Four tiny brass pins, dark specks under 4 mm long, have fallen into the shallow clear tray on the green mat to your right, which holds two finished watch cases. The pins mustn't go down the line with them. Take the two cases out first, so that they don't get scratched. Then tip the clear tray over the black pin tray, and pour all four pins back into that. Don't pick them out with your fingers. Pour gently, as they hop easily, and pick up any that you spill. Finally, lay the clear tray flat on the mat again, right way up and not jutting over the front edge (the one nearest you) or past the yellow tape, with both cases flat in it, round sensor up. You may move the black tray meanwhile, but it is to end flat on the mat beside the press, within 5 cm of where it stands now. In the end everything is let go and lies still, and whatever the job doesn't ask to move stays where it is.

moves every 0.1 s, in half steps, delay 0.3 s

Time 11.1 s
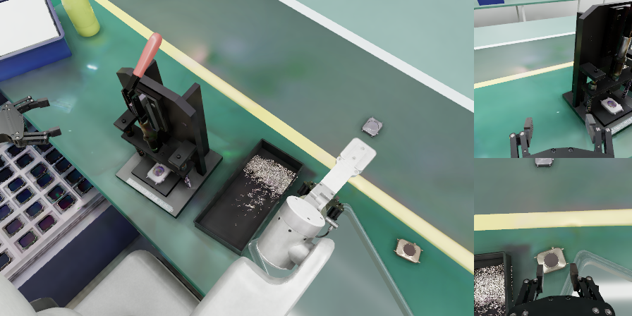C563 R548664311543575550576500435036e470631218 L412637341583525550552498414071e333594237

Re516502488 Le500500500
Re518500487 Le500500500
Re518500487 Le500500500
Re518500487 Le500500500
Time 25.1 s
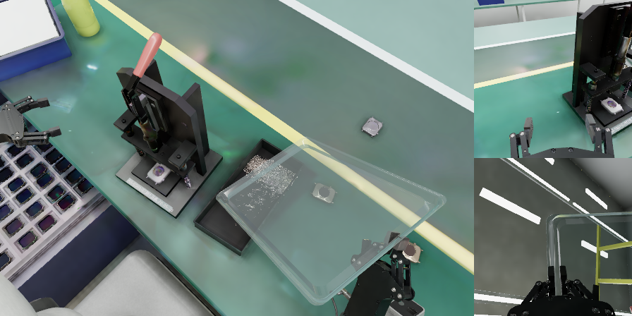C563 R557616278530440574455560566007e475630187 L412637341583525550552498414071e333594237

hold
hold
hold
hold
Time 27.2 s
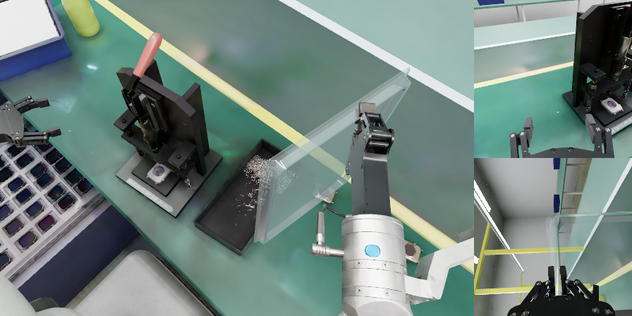C563 R540587311512508599505600492007e500621182 L412637341583525550552498414071e333594237

R475586487456490458495
R466610479456490458495
R467626473455490457495
R466648458455490457495
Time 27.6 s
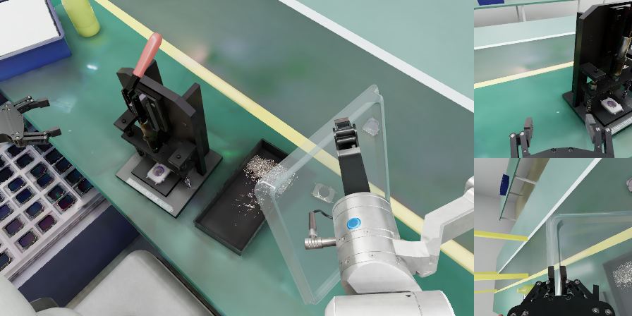C563 R535603310511542590540581458007e511614182 L412637341583525550552498414071e333594237

R471660445456492456495
R476668436458492460495e470506462
R482664433462492465495e467510468
R487642445468496472495
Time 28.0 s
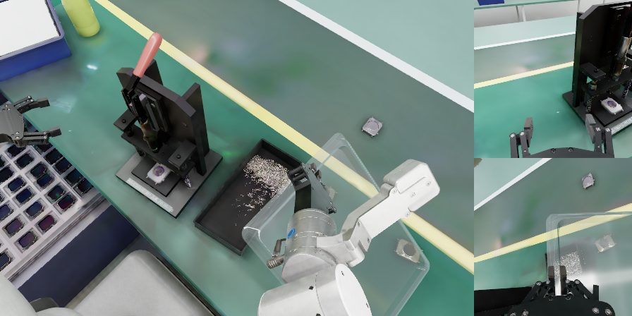C563 R531627304522560576563551441007e512612177 L412637341583525550552498414071e333594237

R488620458475498480495
R490588479483500483495
R491568492487500488495
R493552501491500492495
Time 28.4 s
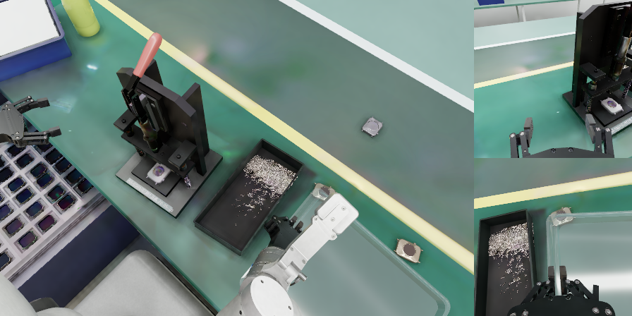C563 R529660292538571560575514435007e506613172 L412637341583525550552498414071e333594237

R498544501492502491495
R500530500495502491495e482518513
R498520501
R497512500500500500523
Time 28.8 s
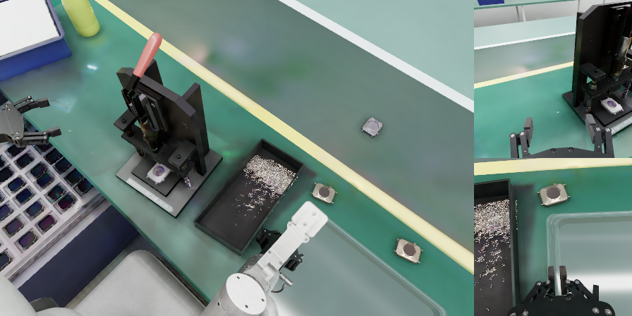C563 R528671290543572554576504435007e504616174 L412637341583525550552498414071e333594237

R500504500499502498523
R500502500500502500517
hold
hold
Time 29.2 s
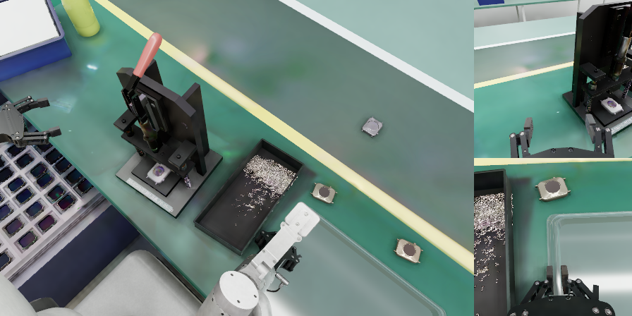C563 R528675291545572553576500435018e502618176 L412637341583525550552498414071e333594237

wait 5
R502486499
R502470499
R515444524500492500500
R534428545498486501500
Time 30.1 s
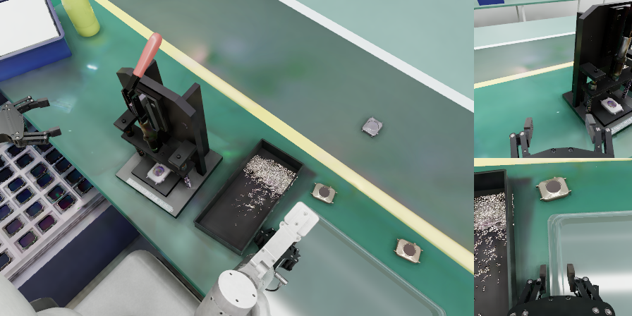C563 R528675291545572552575501434028e502618176 L412637341583525550552498414071e333594237

R564442577500482500540
R579470598498476501540
R582482595497476500530
R577480592497478500512e545480586
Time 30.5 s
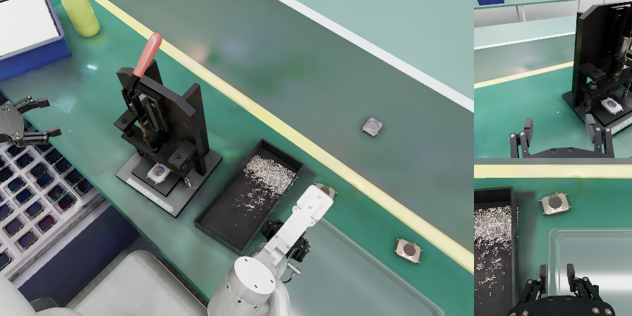C563 R532667295540574553580500439034e507616180 L412637341583525550552498414071e333594237

R554484569500484500500e529484565
R532484549501490502500
R511492525
R502490511
